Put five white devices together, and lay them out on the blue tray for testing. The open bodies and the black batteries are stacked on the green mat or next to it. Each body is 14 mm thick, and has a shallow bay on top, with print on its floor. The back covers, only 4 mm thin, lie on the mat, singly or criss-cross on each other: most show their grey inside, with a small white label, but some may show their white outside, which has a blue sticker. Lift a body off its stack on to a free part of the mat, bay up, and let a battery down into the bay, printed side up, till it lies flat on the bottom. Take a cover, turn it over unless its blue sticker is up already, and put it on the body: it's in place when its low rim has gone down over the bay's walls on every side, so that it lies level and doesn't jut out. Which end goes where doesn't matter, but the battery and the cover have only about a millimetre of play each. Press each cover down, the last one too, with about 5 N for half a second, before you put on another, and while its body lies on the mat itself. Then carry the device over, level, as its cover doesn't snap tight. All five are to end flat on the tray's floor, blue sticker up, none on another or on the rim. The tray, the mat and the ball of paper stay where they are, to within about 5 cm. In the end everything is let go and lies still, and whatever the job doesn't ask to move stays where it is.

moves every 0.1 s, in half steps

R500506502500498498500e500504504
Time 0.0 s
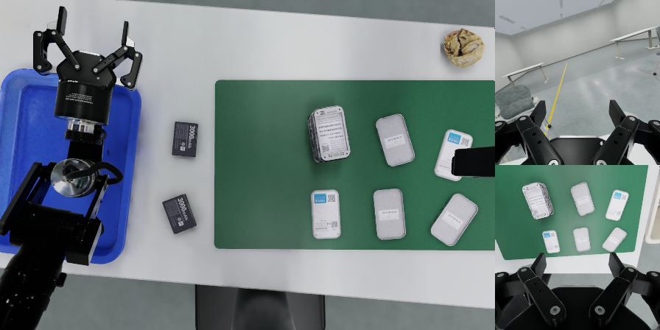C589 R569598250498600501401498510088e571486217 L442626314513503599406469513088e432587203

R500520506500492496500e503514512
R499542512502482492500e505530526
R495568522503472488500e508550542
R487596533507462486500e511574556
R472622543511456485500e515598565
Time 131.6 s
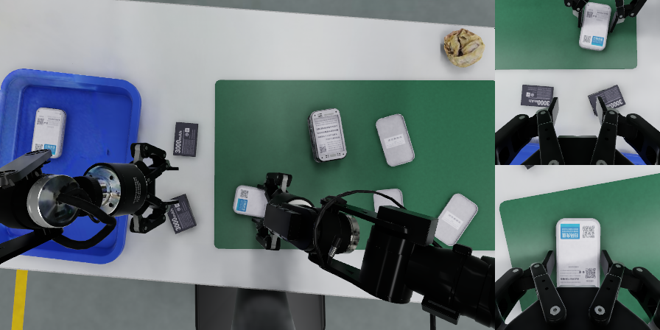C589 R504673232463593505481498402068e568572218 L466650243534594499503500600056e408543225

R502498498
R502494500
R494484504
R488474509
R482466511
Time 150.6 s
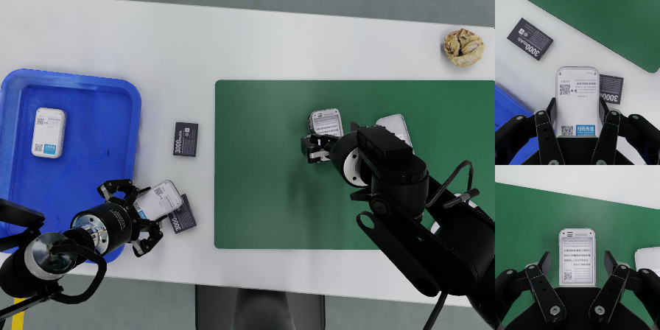C589 R538659270491589544401498485077e580583200 L453662233529594517449500586060e399554211

L386498503502456500490
L398498503502460500490
L388500505502456500490
L382500505502454500490
L396500505500460500490
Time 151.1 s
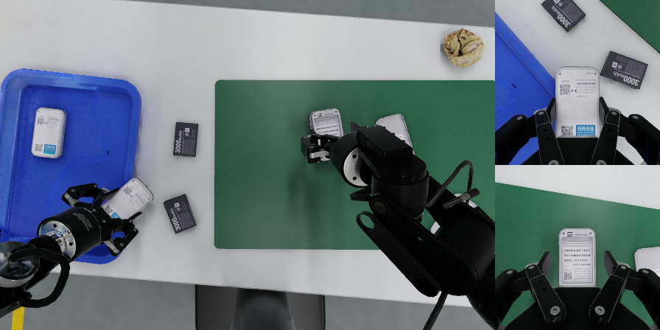C589 R538659270491589544401498485077e580583200 L439662234525594522433500574060e394550205

L390502503500458500490
L384502503500456500490
L396502503500460500490
L388502503500458500490
L384504503500456500490
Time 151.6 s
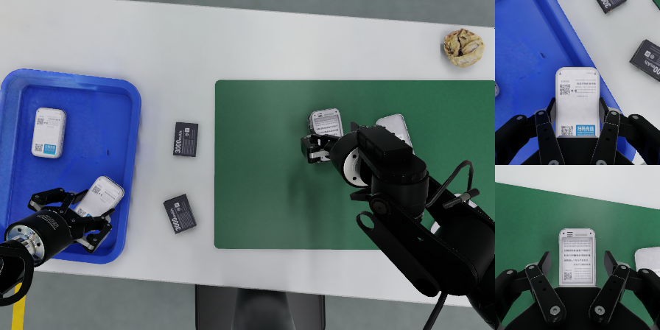C589 R538659270491589544401498485077e580583200 L425663234520594526420501560060e391548200

L396504503502460500490e484492463
L388504503502458500490e484494463
L382506501502456500490
L394504501500460500490
L390506501500460502490
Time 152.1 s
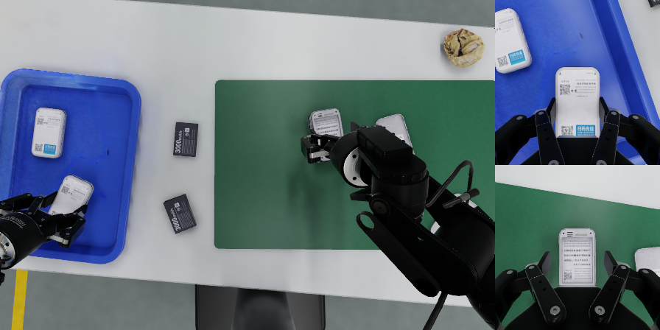C589 R538659270491589544401498485077e580583200 L410664235515594530409501542060e389547196

L394508501500460502490
L398508503500462502490
L418506502500468500490
L426508501502472500490
L436508501502476500490
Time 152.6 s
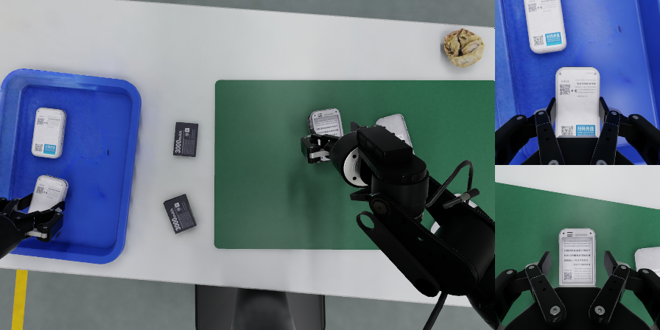C589 R538659270491589544401498485077e580583200 L398665235509594532404500527060e389548194

L442510501502480500490
L452510500500482500490
L462512500500486500490
L468510499500488500490
L472510499500488500490
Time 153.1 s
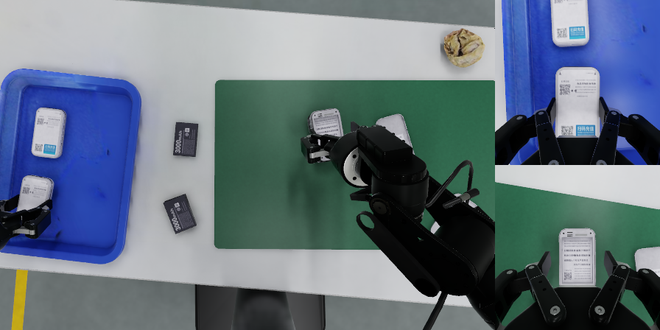C589 R538659270491589544401498485077e580583200 L391667235506594533402500519060e389549194

L474510499500490500490
L476508501500490498490
L480508501500492498490
L486506501500494498490
L492504498
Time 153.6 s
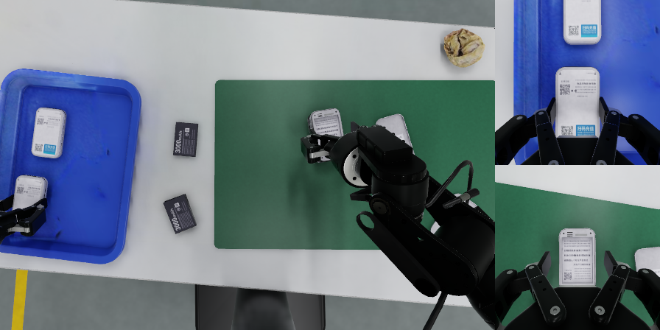C589 R538659270491589544401498485077e580583200 L388668236505594533401500515060e389550194

L496502498
hold
hold
hold
hold
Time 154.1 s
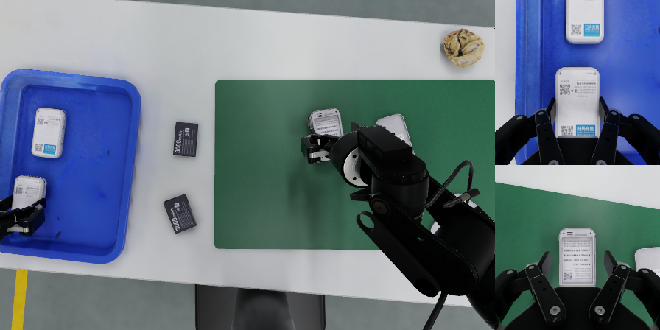C589 R538659270491589544401498485077e580583200 L388668235505594533401501514060e389550193

hold
R500512500 L500506500
R500524500 L500510500
R500534500 L500516502
R500532500 L500514502
R498532502 L498520502
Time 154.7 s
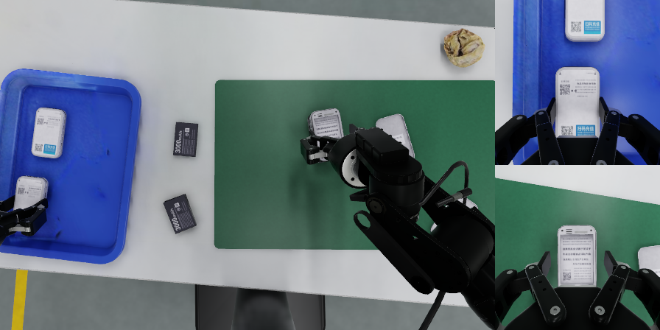C589 R539663269491590543401497485077e579583200 L388669235505594533401501514060e390552194

R498532504 L498524504
R498526504 L498520502
R498518504 L500518502
R498510504 L500516502
R498506504 L500512502
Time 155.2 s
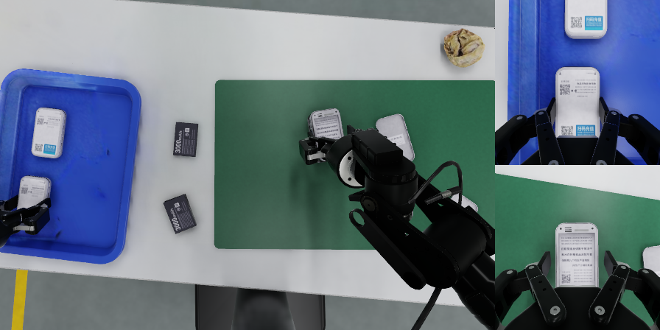C589 R538666269491590543401497485077e578583201 L388672235505594533401501514060e391554194

R498502504 L500508502
R498500506 L500506502
R498500504 L500504502
R500498504
hold
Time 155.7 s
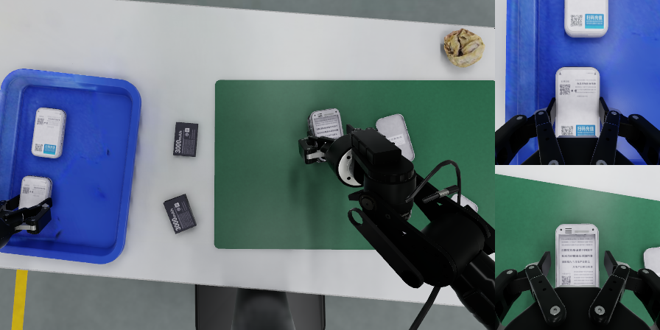C589 R538666269491590544401497485077e577583201 L388673235505594533401501514060e391556194

R500498502500500500473 L500500502502498502514
R500500500500500500473 L500500502500498502507
R500500500500500500482
R500500498500500500492
R500500498500500500492
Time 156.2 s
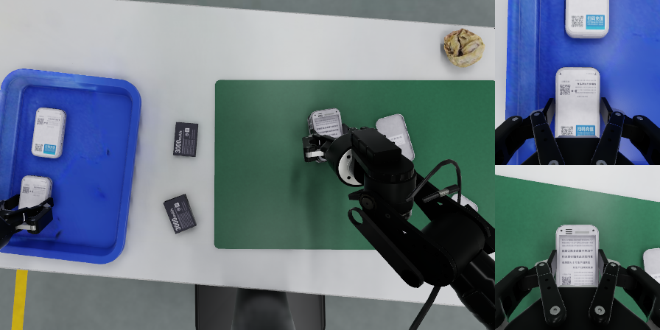C589 R538666270491589544401498485059e577583201 L388673235504594533401500513067e392556194

R500500498500500500492
hold
R500498498 L500496502
R502494498 L498492500
R502484498 L498482500
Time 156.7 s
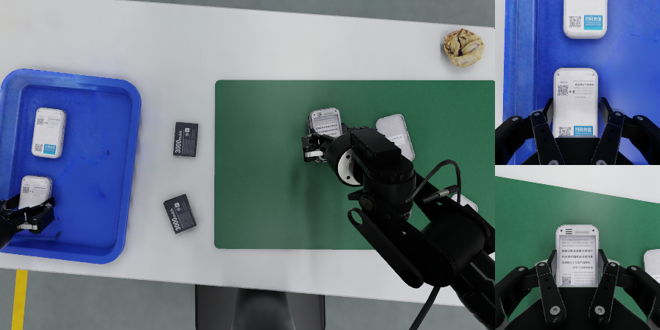C589 R538666270491589544401498485059e578583201 L388673236504594533401500513067e391555194

R504474498 L496474500
R504464498 L494466498
R504470498 L494468498
R504478498 L494472498
R502486498 L494476498
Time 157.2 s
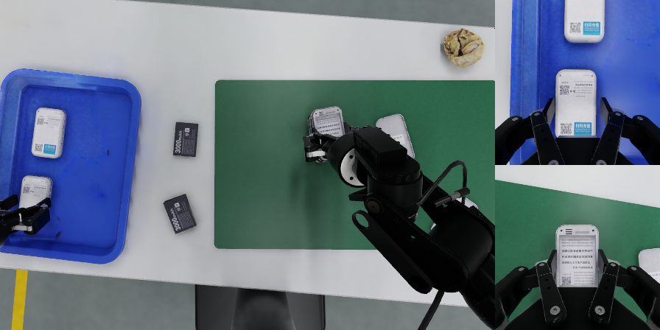C589 R538662270491589544401498485059e579583200 L388669236504594533401500513067e390552194

R502492498 L494482498
R502496500 L494484498
L494486498
L494488498
L494488498
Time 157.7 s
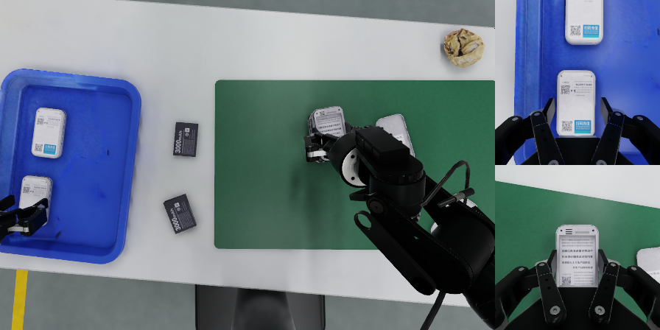C589 R538661270491589544401498485059e579583200 L388667236504594533401500513067e389550193

L494488498
L494490500
L494490500
L496490500
L496490498
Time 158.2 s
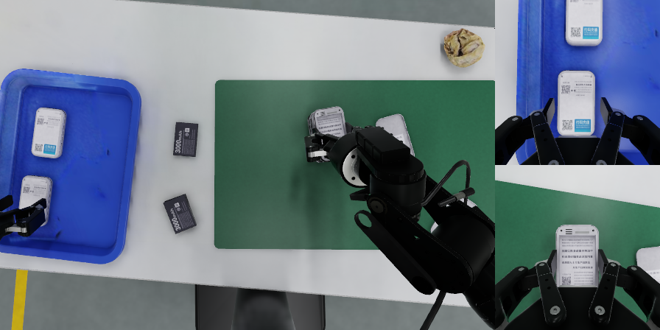C589 R539661269491590544401498485059e579583200 L388666236504594533401500513067e389549193

L496490498
L494492498
L494494498
L494494500
L494496500
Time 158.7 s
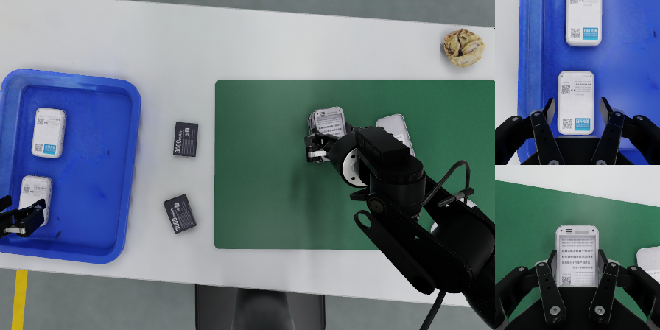C589 R538661269491590544401497485059e579583200 L388665236504594533401500513067e388548193

L494496500
L494498500
hold
hold
hold
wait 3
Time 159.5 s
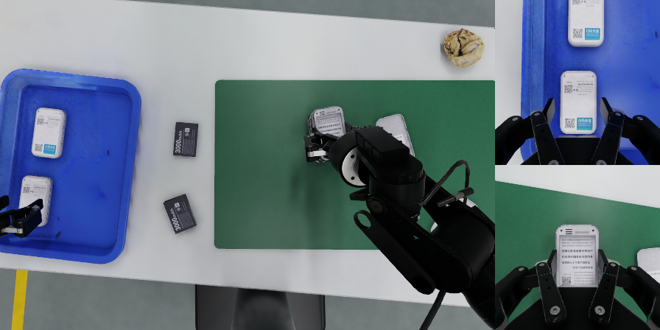C589 R538661270491589544401497485059e579583200 L387665236504594533401500513067e388548193

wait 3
L531498511502500498500
L559496521
L561494523
L580492532
L594492538502500500500
L584492534
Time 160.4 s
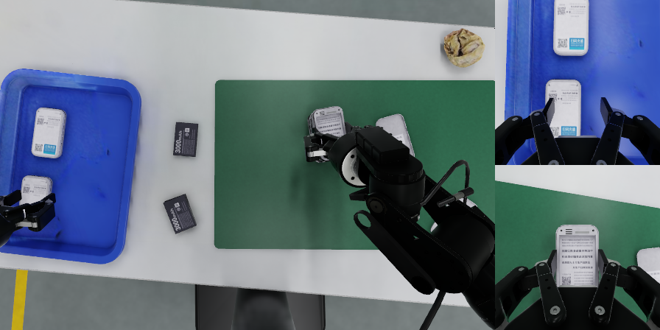C589 R538661270491589544401498485059e579583200 L396664239504594534401500512067e389548194

L594492538504500500500
L600490540
L588492534
L596492538
L602492541504500498500
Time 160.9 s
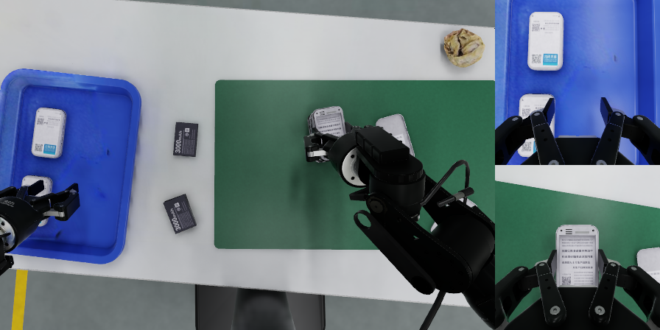C589 R538661270491589544401498485059e579583200 L406663243504593535401500512067e390549197

L588492536
L596492540
L602492541
L588492536
L596492538502500500500
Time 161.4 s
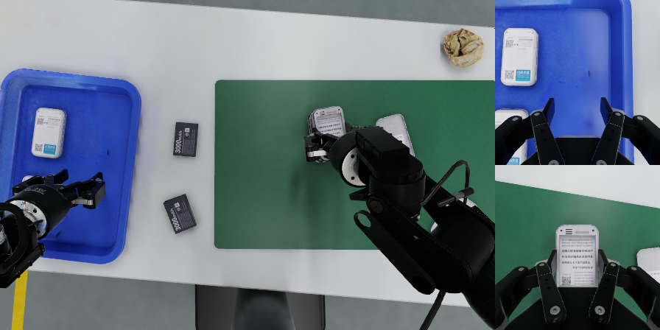C589 R538661270491589544401498485059e579583200 L419662249504593537401500512067e393553200

L602494541
L588494536
L596494540504500500500
L602494541
L590496536
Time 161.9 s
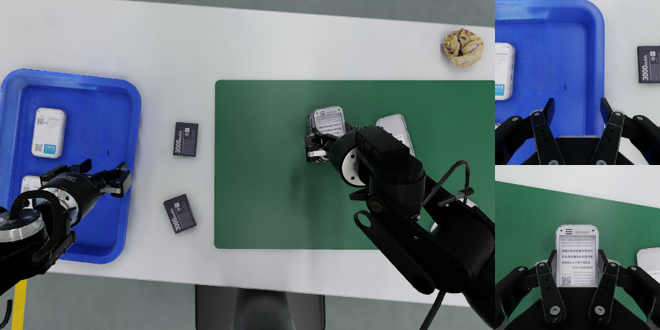C589 R538661270491589544401498485059e579583200 L432662254504592538401500511067e398558206

L596496538
L602498541502500500500
L586498536
L594500540504498500500
L600502542
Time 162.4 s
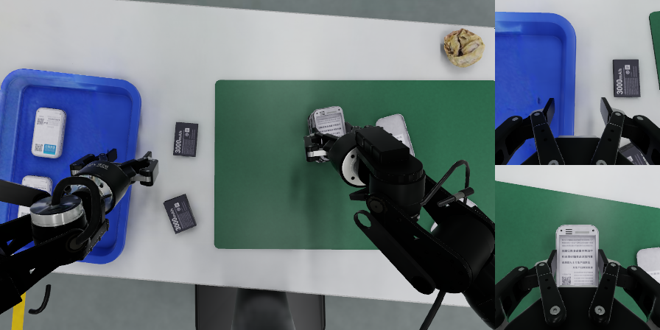C589 R538661270491589544401498485059e579583200 L445662259504592539401500511067e404563211

L588502536
L590504538
L586506538e568516549
L584506536
L567506527
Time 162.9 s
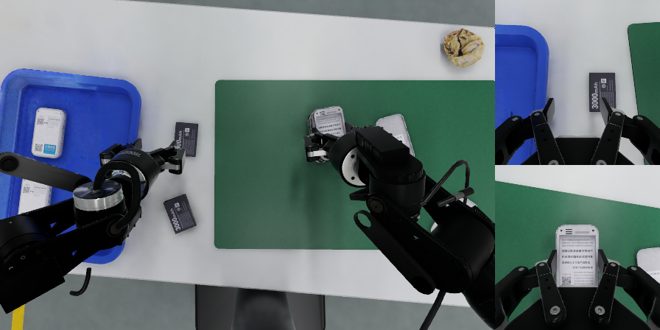C589 R538661270491589544401498485059e579583200 L457663264504592540401500510067e413567216

L557512523502500500500
L549514522
L541518518
L537518516e545500528
L533516515e541496528
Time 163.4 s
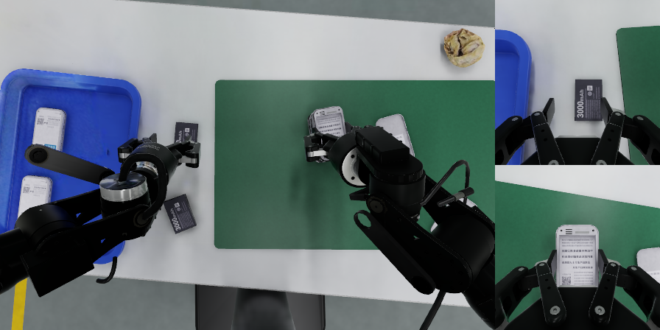C589 R538661270491589544401498485059e579583200 L463665267504591540400500510067e419568220

L529514513
L525514513
L523512511502502500500
L521512511
L516508507e527494519
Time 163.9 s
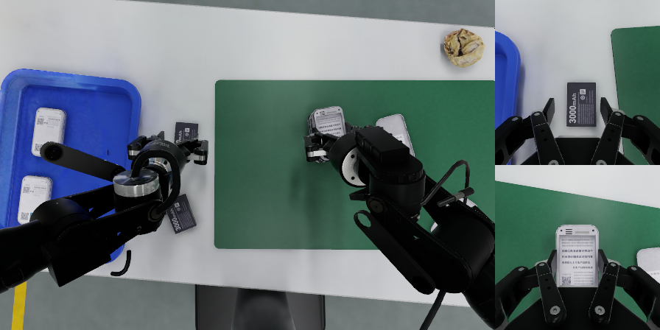C589 R538661270491589544401498485059e579583200 L466667268504591541400500510067e423568223

L512504505e521492517
L508502506
L506500504
L504500504
L504498504
